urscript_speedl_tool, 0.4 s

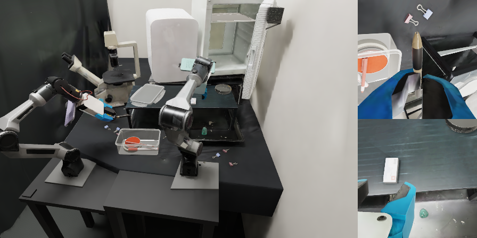R 95 559 979, 6 76 65, 99 1 -10, 53. L -309 635 903, 44 77 45, -20 -41 89, 8. Camera 786, 1 58 81, 100 -1 0

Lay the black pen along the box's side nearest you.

speedl(in_tool([0.000, 0.000, 0.000, 0.00, 0.00, 0.00]), a=5) # right
rq_move(154) # right
speedl(in_tool([-0.099, -0.179, 0.127, 0.84, -0.05, 0.31]), a=5) # left
rq_move(255) # left
